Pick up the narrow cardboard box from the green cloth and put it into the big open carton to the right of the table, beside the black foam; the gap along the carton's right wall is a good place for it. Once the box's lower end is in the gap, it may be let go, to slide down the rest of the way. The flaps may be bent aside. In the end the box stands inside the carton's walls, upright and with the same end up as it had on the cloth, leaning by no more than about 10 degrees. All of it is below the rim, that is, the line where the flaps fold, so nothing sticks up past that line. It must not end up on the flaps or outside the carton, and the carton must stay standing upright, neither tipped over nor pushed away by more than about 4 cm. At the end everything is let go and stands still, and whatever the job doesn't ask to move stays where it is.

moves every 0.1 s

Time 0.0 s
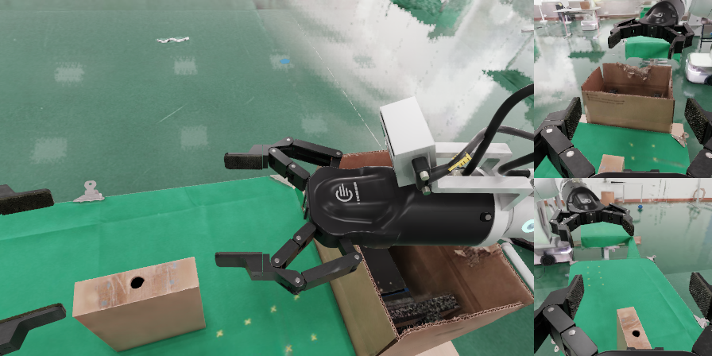C550 R490561293400508500500494600100e606562247 L467564285590516542541505409099e383558192

R494514502500498494500
R489529504500496487500
R489525504500496488500
R489524504501496488500
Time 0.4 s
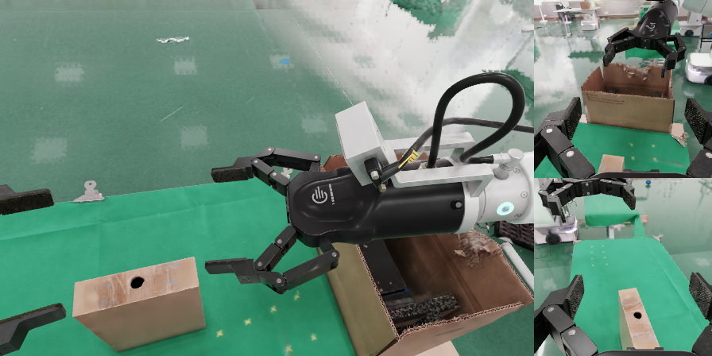C550 R487570295403522496495496600099e603559253 L467564285590516542541505409099e383558192

R487530504501495486500e487482525
R488525504501496488500e489482521
R489523506501496488500
R487529506501496486500
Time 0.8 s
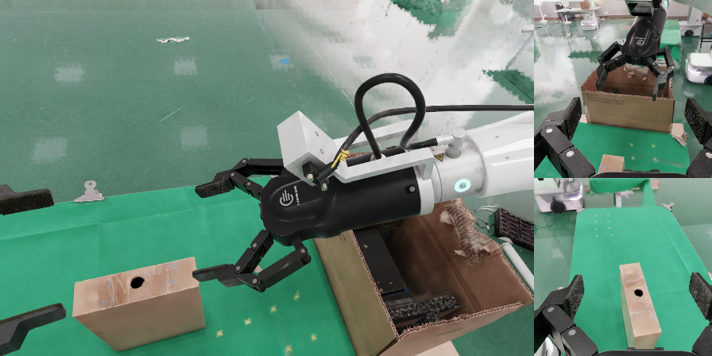C550 R483582296409540491489497599099e597553262 L467564285590516542541505409099e383558192

R488525503502496489500
R488525503502495489500
R488531505502495486500e475478524
R487524503502495488500e479478520
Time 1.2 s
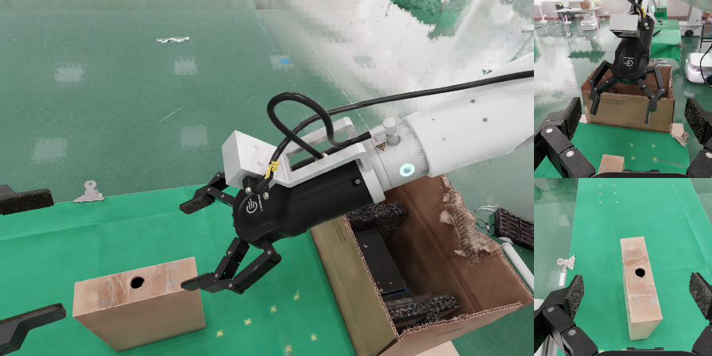C550 R478594297418555486482498598099e588547270 L467564285590516542541505409099e383558192

R488522505502496489500
R489525506502496488500
R489525503502495488500
R492513501502497493500
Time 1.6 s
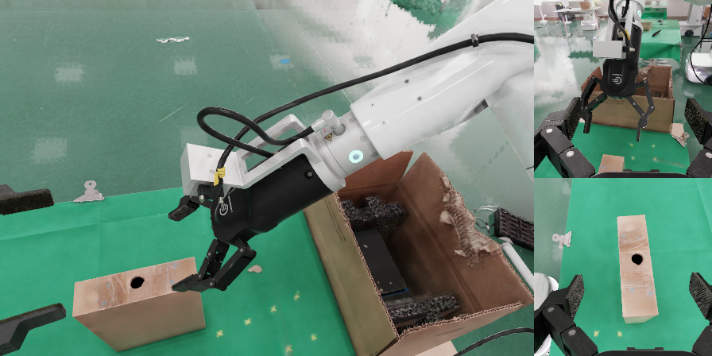C550 R475603299428567483477499597099e578542277 L467564285590516542541505409099e383558192

R494510501501498495500e488487507
R495513502501498494500e487486507
R493511503502498494500
R493508502502498496500
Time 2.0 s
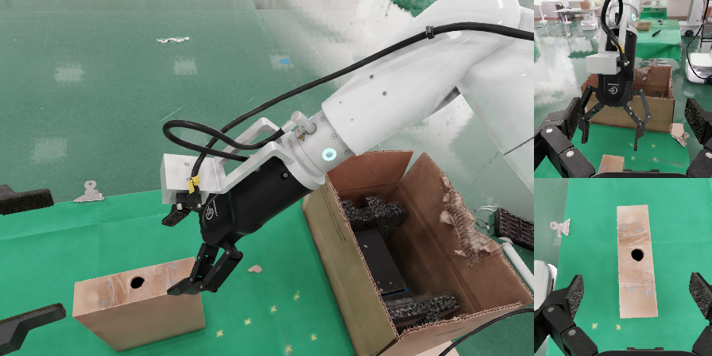C550 R473608300434573483474499597099e573538279 L467564285590516542541505409099e383558192

R496508502501498497500
R497507502501499497500
R497507500501499496500e491489504
R497507501501498496500e490488504
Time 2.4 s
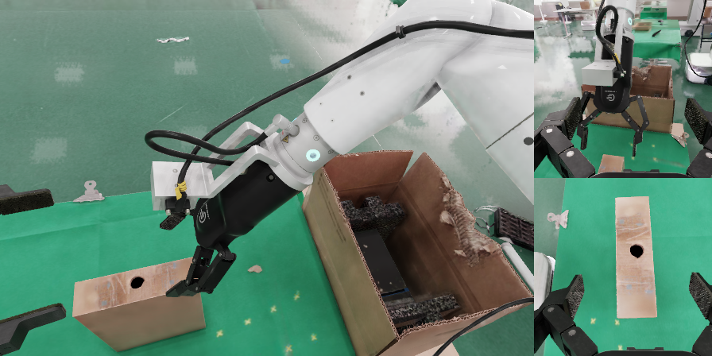C550 R472612300438576482472500596099e569536280 L467564285590516542541505409099e383558192

R496505502501498497500
R497502501
hold
hold
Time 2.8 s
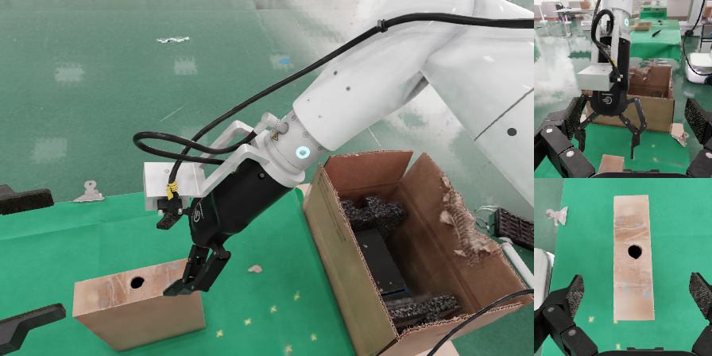C550 R471612301439577482471500596099e566534281 L467564285590516542541505409099e383558192

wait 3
R492512497500500500490
R483524494500499500490
R479532490499499500492
R486522493
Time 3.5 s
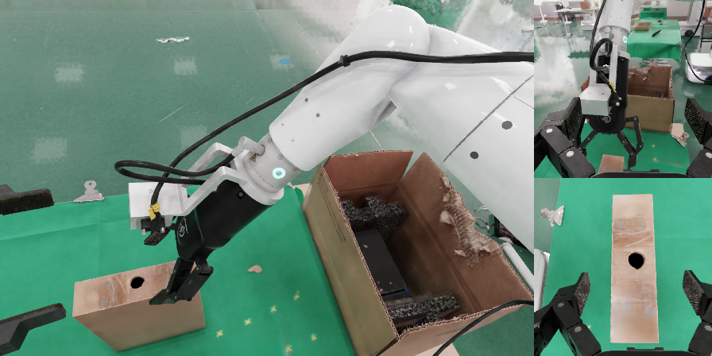C550 R466619299439577482470499595090e563538281 L467564285590516542541505409099e383558192

R490520496500500500489
R491520498500500500490
R492521496500500500493
R493517497
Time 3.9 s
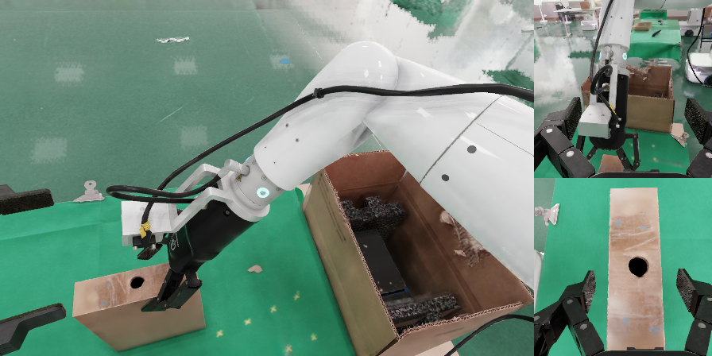C550 R462628298439577482470499595080e560543281 L467564285590516542541505409099e383558192

R494514497
R495511497
R496509498
R497508499
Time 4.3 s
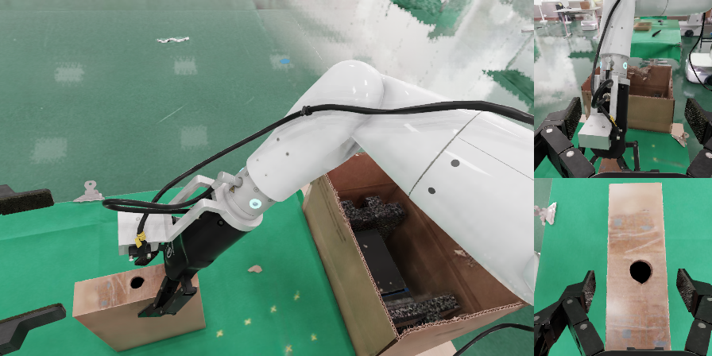C550 R461631297439577482470499595080e559545280 L467564285590516542541505409099e383558192

R497508499
R497508499
R497508498
R498506499
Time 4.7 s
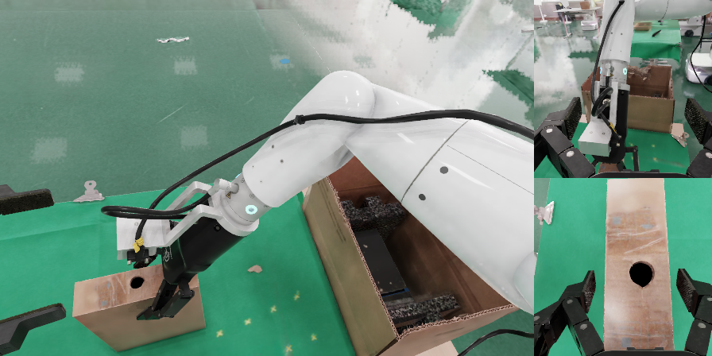C550 R460634297439577482470499595080e558547280 L467564285590516542541505409099e383558192

R499503499499500500460
R499501500499500500460
R498500498500500500460
R498499499500500501460
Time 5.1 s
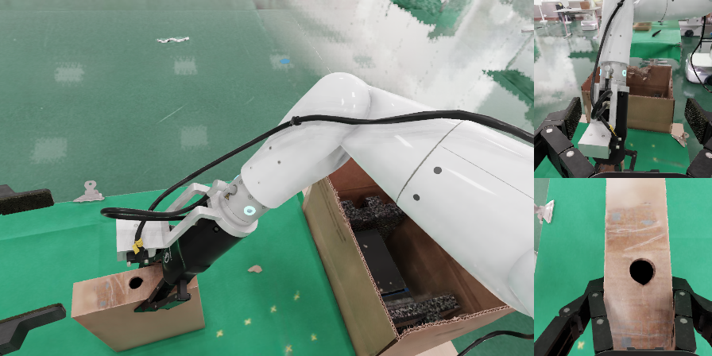C550 R460635297440578482470499595047e557547280 L467564285590516542541505409099e383558192

R499499499500500501460
R500499501499501500460
R499499500500500500460
R499499500500500500460
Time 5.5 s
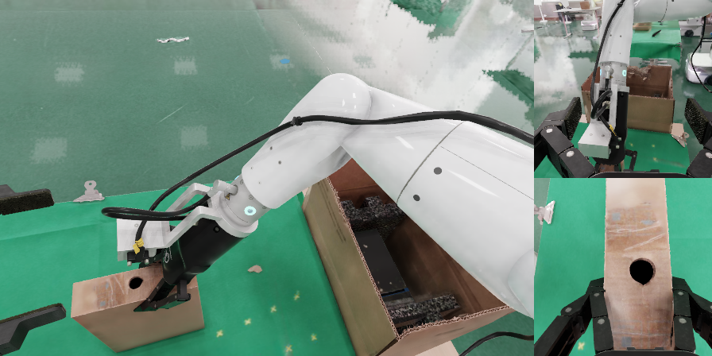C550 R460635297440577481470500595045e557547280 L467564285590516542541505409099e383558192

hold
hold
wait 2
R509480505500502500490
R518461510500505500490
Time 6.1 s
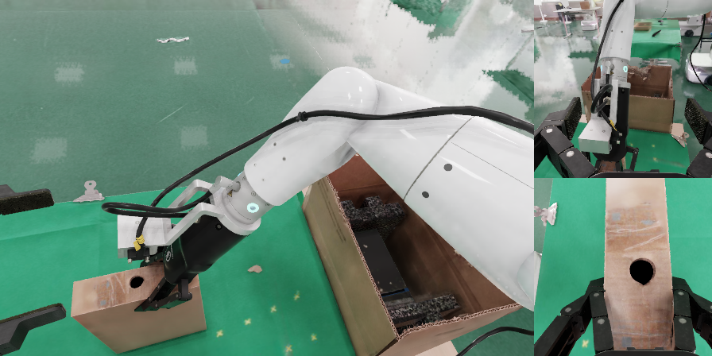C550 R462630297440578482472501596046e560545280 L467564285590516542541505409099e383558192

R530455520501507500490
R536460524501509500490
R541465525501510500490
R542465525501509500490
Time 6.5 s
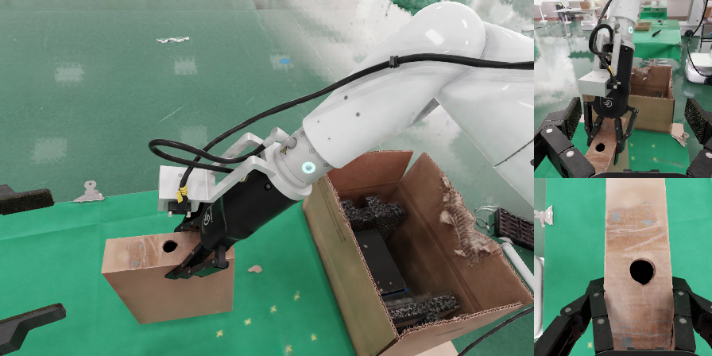C550 R476615305438578490484500599046e574536279 L467564285590516542541505409099e383558192

R543466525500510500490
R542466524500511501490
R542467523500510501490
R544468523500510501490
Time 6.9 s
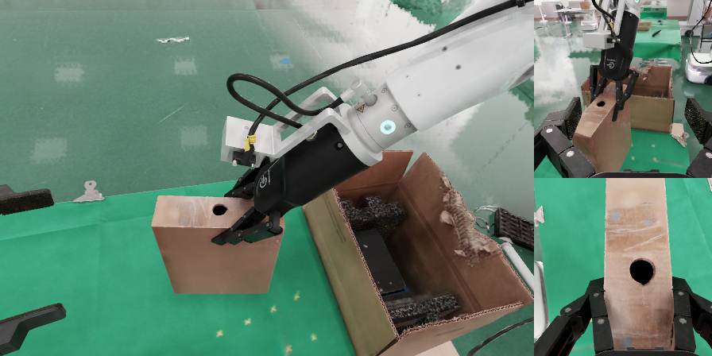C550 R493603314437578498498501600046e585529275 L467564285590516542541505409099e383558192

R544467522500511501490
R544467521500512501490
R539472517500511500490e522478486
R534477514500509500490e518479487
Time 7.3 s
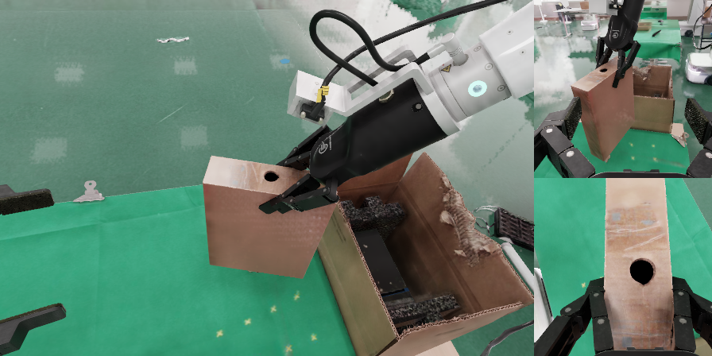C550 R509592321438578506512502599046e593522271 L467564285590516542541505409099e383558192

R532479512500509500490
R520487508500506500490
R521489507499506500490
R528488508499508499490
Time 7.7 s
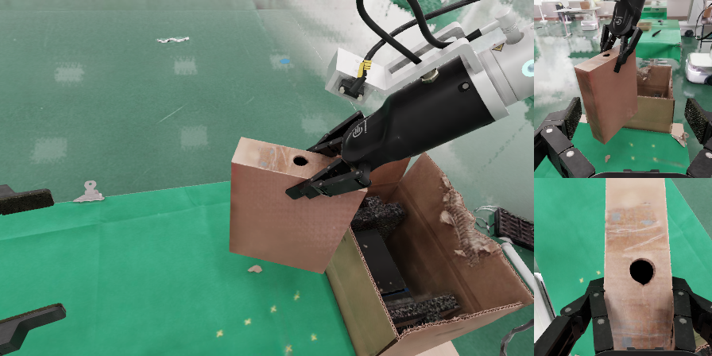C550 R518587324439578511522503598046e597518268 L467564285590516542541505409099e383558192

R535484511499511499490
R522490506500506499490e510486490
R523492506500506500490e511487488
R528489509500509500490
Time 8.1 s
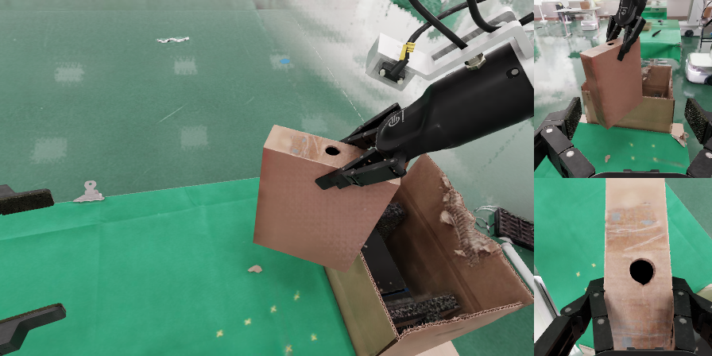C550 R529583326441579516532504595046e601513264 L467564285590516542541505409099e383558192

R536487513501512500490
R523492506501507500490
R524495506501506500490
R530495508501508500490
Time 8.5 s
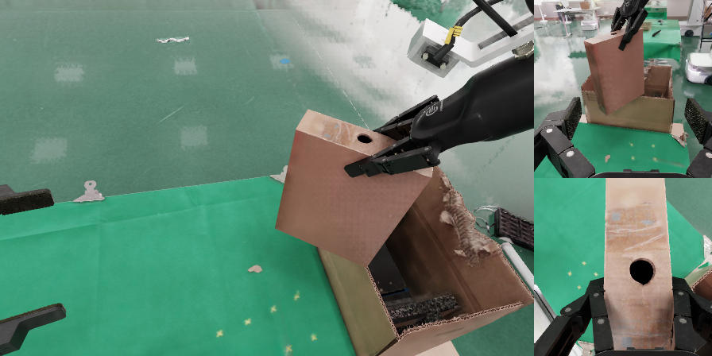C550 R539580329443579524542503591046e606512259 L467564285590516542541505409099e383558192

R539494511501511500490
R524496507501507500490e509493488
R523498507501507500490e509494487
R528496510502508500490
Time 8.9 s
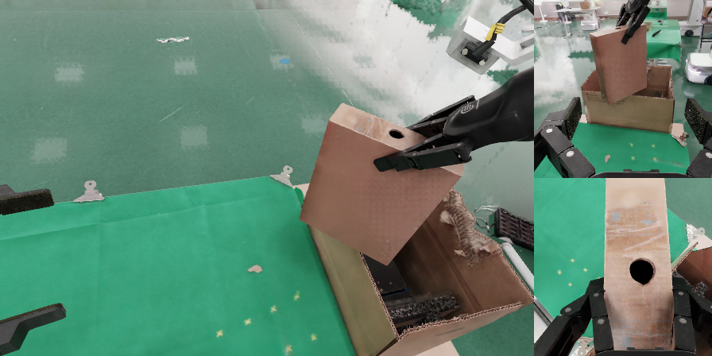C550 R550579332446579530552502586046e610511254 L467564285590516542541505409099e383558192

R537496513503510500490
R539500513502511500490
R538502514502511501490
R538503514502510501490
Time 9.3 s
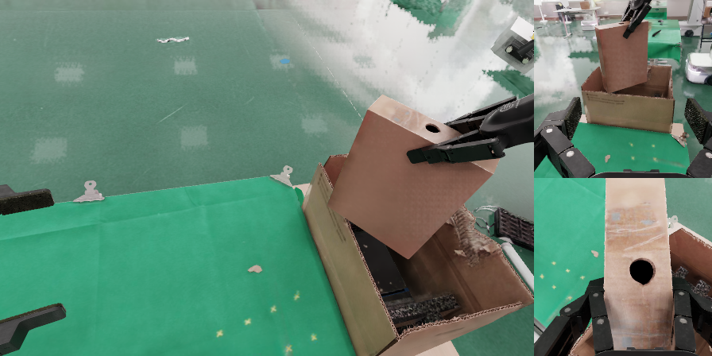C550 R564579337451578539563501578047e614513249 L467564285590516542541505409099e383558192

R524502509502506500490
R523504509501506500490
R528507511501507500490
R537511514501509500490
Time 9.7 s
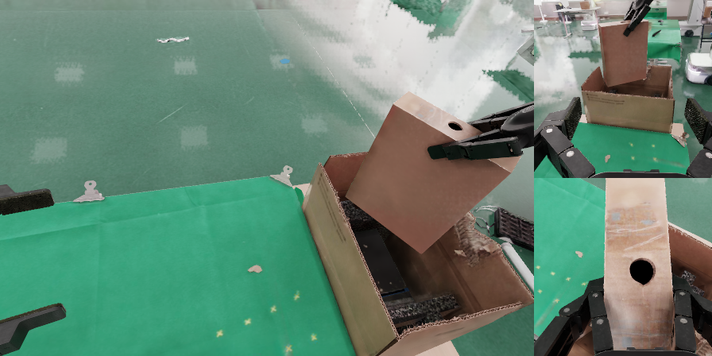C550 R575581341455577545570499572048e616514247 L467564285590516542541505409099e383558192

R535517512500509500490
R532520512499509501490
R531522512499508500490
R528525511499508500490
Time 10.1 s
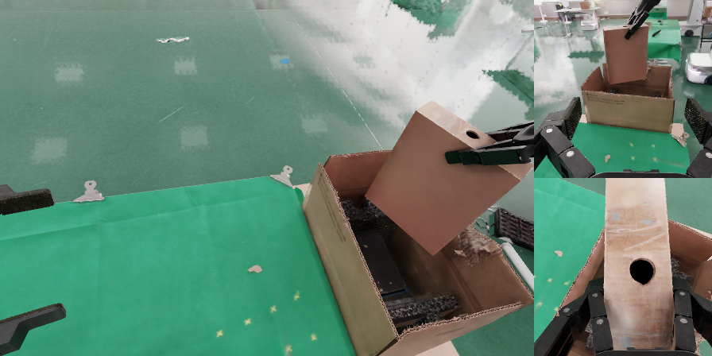C550 R587588346460577550578500563048e616517247 L467564285590516542541505409099e383558192

R524528510499508500490
R523530508499508500490
R522533506500509499490
R520535504500509498490
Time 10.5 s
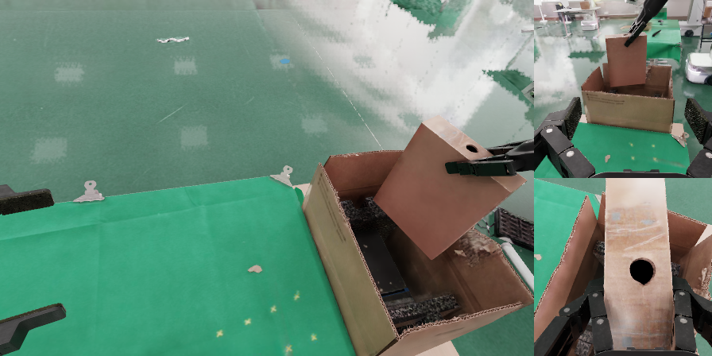C550 R595600349466577553585500553047e618521244 L467564285590516542541505409099e383558192

R519536502500509498490
R518536502501509497490
R516536500502509496490
R516537499502509496490
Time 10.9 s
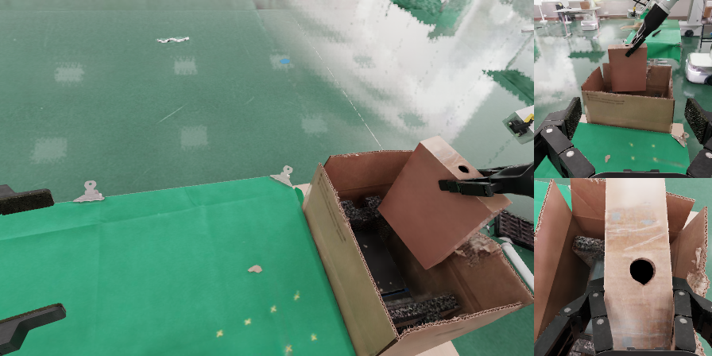C550 R601614350476578558591496542047e622526238 L467564285590516542541505409099e383558192

R512523499501505497490
R511523498501505496490
R512529501502508496490
R513535497502507495490
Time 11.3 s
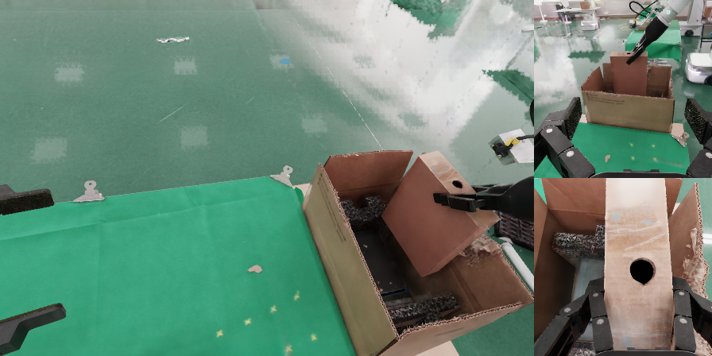C550 R605625350485577562594492532047e623527235 L467564285590516542541505409099e383558192

R511523498501504496490
R507517500501502497490
R506516502502503497490
R504518500501502497490
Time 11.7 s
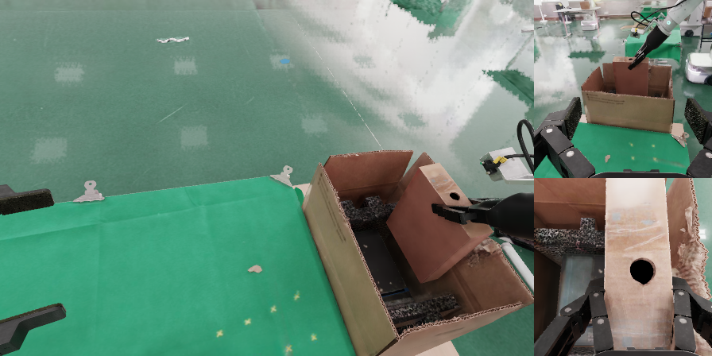C550 R608632349491577563596489527046e623528235 L467564285590516542541505409099e383558192

R503514500
R503510501501501498490
R503509501
R502508501
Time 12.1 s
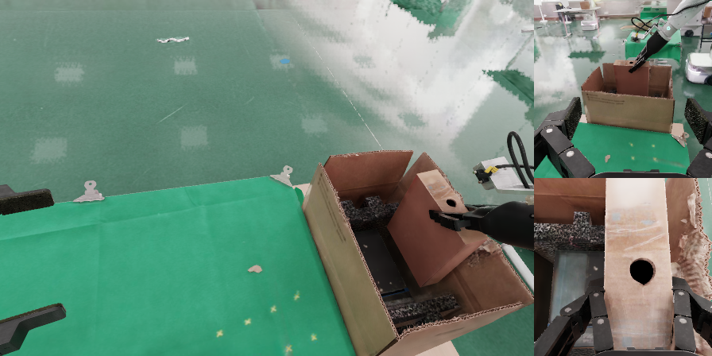C550 R609637349494577564596487525046e622529237 L467564285590516542541505409099e383558192

R502507501501501499490
R503507501
R501507500
R501503501
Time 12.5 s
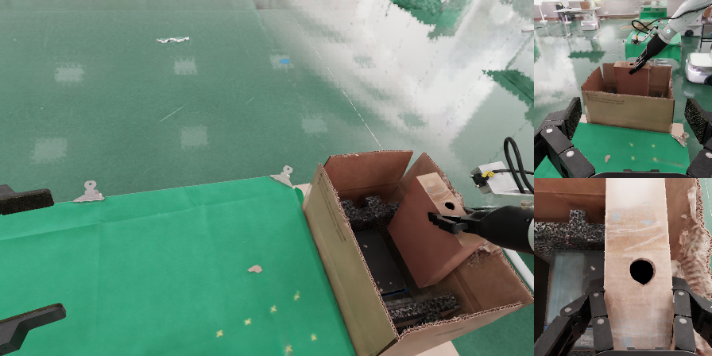C550 R610639349495577564596486524046e622529237 L467564285590516542541505409099e383558192

hold
hold
hold
hold
hold
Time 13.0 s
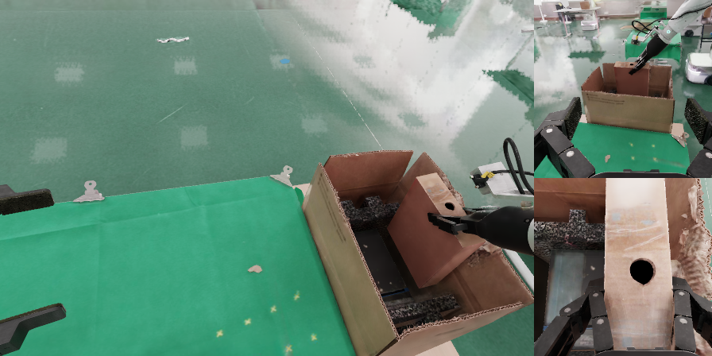C550 R610639349495576564596486524047e622530238 L467564285590516542541505409099e383558192

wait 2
R502515500
R504530499
R503529496
R500527497
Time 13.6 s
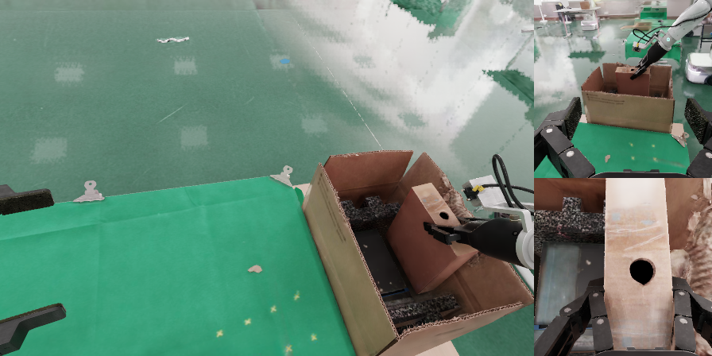C550 R612648349495577564596485525047e620533241 L467564285590516542541505409099e383558192

R499523502
R498523500
R498520498
R499512498
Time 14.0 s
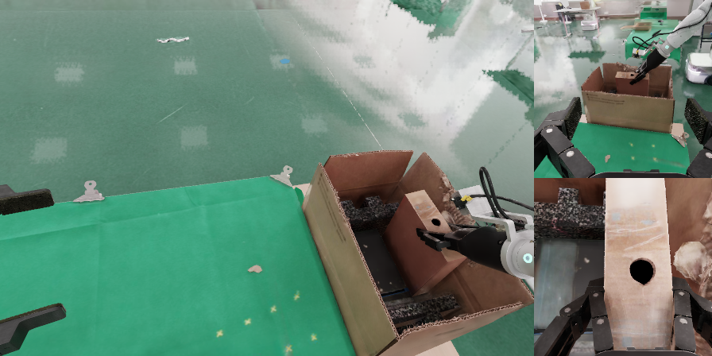C550 R611656349495576564596485525047e618539243 L467564285590516542541505409099e383558192

R499509499
R500508500
R500509500
R500508500
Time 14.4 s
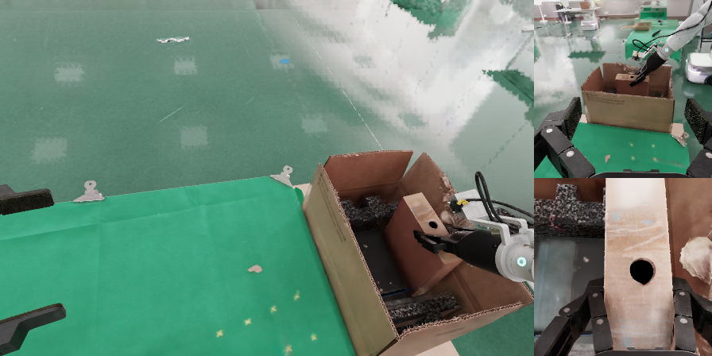C550 R611659350495576565596485525047e617542243 L467564285590516542541505409099e383558192

R499509498
R499509498
R499508499
R500504500
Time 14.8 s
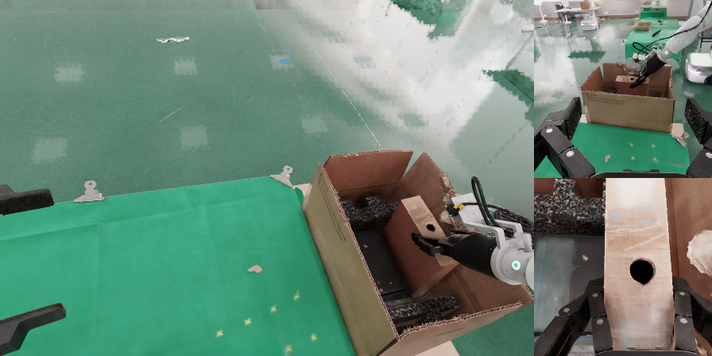C550 R611662349495576564596485525048e617545242 L467564285590516542541505409099e383558192

R499502499
hold
hold
hold
R500499501500501500522e499496504
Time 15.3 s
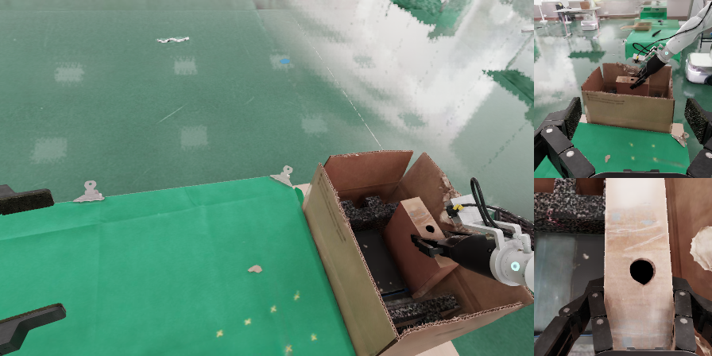C550 R611663349495577564596486524048e617545242 L467564285590516542541505409099e383558192

R500499501500501500522e499496504
R498498502500500500520
R499501498499500500506
R500504496
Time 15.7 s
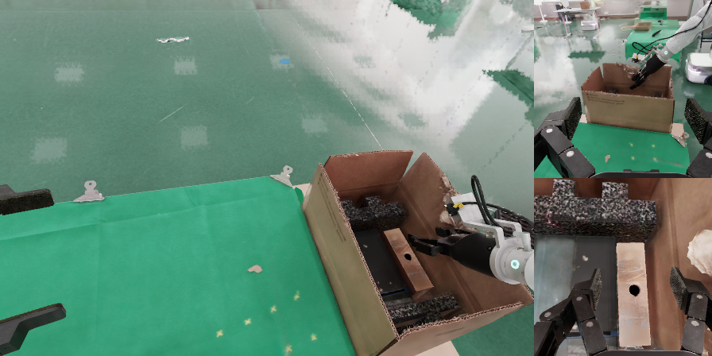C550 R611662349496577564596486524069e617544243 L467564285590516542541505409099e383558192

hold
hold
R493490498
R485480496
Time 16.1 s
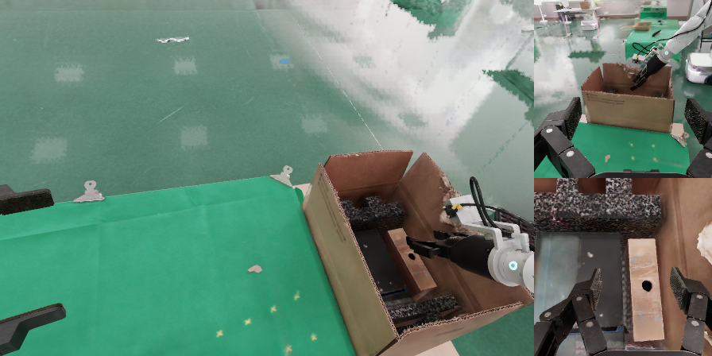C550 R609662347495578563597488523069e616540246 L467564285590516542541505409099e383558192

R481460497497497499515
R489465501498500497515
R488456500496501496511e465424543
R487446494490501496518e468419530
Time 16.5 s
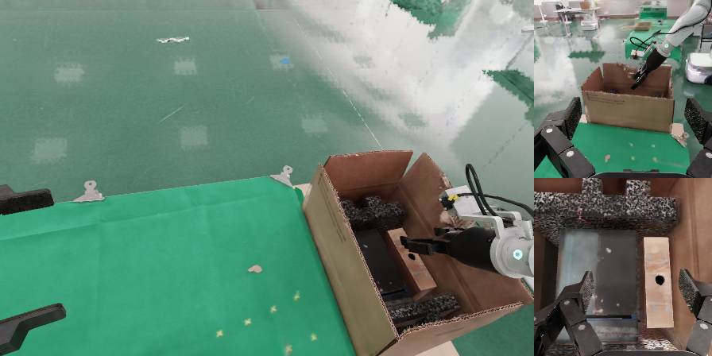C550 R601653343494582556596489526085e612522253 L467564285590516542541505409099e383558192

R493426496487504496516e477421511
R500416500485504496511e486439498
R497425498484501497500
R495460496489502500500
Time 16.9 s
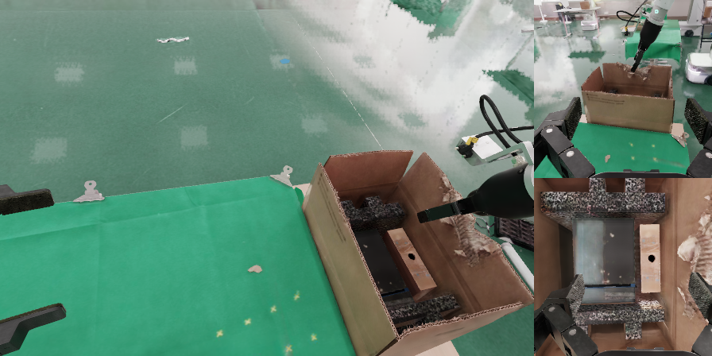C550 R600627342499592540596490525099e605503256 L467564285590516542541505409099e383558192

R495486498496501501500
R502502495
R502501498
R502501499
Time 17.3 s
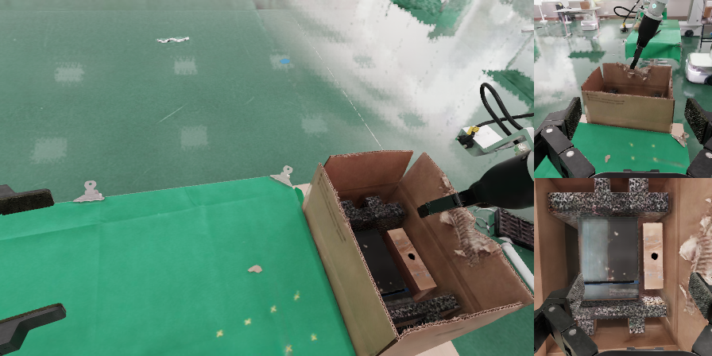C550 R599625342499593537596491525099e604501257 L467564285590516542541505409099e383558192

R502501498
R502500499
R501500499
hold
hold
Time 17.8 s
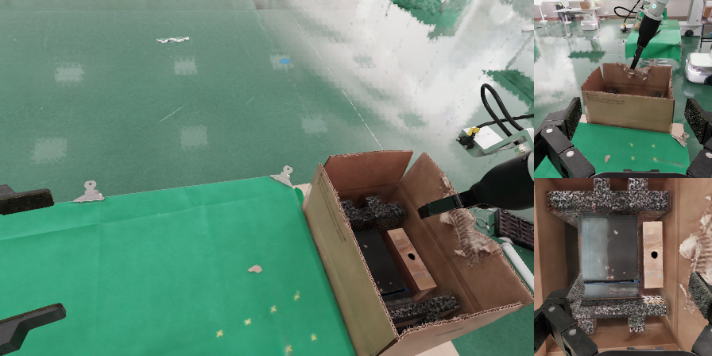C550 R599625341499593537597491525099e604501257 L467564285590516542541505409099e383558192

hold
hold
hold
hold
